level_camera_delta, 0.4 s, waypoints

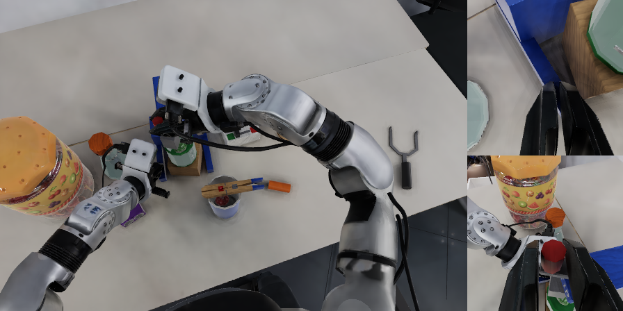R -123 439 244, -90 43 2, 2 0 100, 17. L -166 650 255, 26 67 70, 94 -1 -34, 2. Camera 680, 0 92 40, 100 0 0

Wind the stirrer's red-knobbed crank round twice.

R534499514500502501485 L499507496497500500499
